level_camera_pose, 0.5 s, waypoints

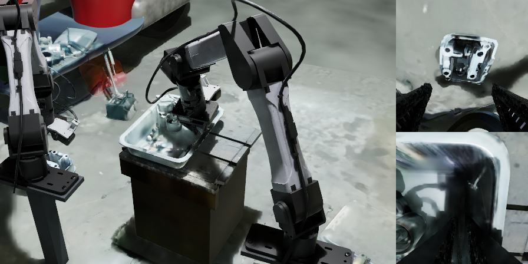R 5 733 1037, 14 96 26, 91 -2 -42, 20. L -461 903 1197, -9 100 3, -30 0 -95, 93. Camera 751, 0 58 82, 100 0 0
R501683509514596526591498458020 L385726549491600503470500405093

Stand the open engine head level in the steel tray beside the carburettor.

R503660511502590543591516462020 L385728549491600503470500405094
